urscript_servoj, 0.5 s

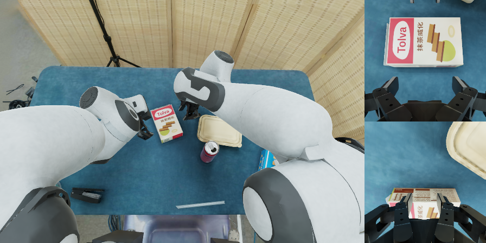R joints 13 36 7 -101 24 131 20, 588 25 76, -17 34 -93, -89 -45 0, 41. L joints -13 14 7 -138 -55 155 61, 513 174 77, 17 -34 -93, -89 -45 0, 85. Camera 209 17 840, 40 1 -92, 9 -100 2
servoj([0.2215, 0.6211, 0.1253, -1.7673, 0.4174, 2.2875, 0.3527]) # right
rq_move(131) # right
servoj([-0.2292, 0.2455, 0.1160, -2.4145, -0.9542, 2.7092, 1.0624]) # left
rq_move(0) # left

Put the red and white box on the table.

servoj([0.2229, 0.7006, 0.1265, -1.7522, 0.4289, 2.3486, 0.3230]) # right
servoj([-0.2142, 0.3647, 0.0855, -2.3656, -1.1034, 2.7505, 1.2172]) # left
rq_move(130) # left
